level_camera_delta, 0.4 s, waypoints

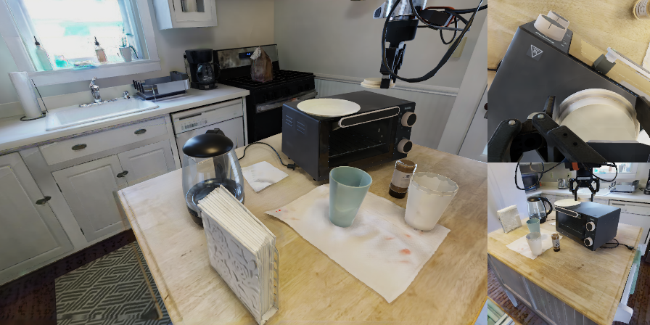R 410 157 710, 1 100 -1, -64 0 -77, 80. Camera 422, -3 48 88, 100 6 0

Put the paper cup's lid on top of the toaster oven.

R494543516500500500489
